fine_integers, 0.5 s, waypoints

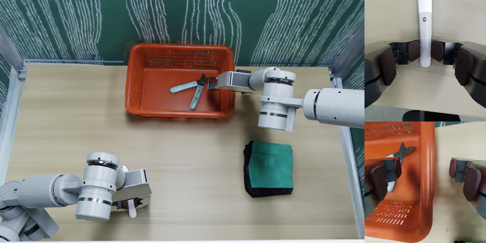R 689 -198 69, 43 13 -89, -8 -98 -19, 101. L 314 119 5, 0 -1 -100, 16 -99 1, 20. Camera 64 -37 1216, 40 0 -92, -1 -100 0
68878,-19844,6869,-29004,1813,-6406,10100,31359,11930,542,31257,2554,61,2021

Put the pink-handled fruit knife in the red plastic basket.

68868,-19848,6847,-29007,1806,-6401,10093,38468,11748,3746,30974,4059,1010,1976
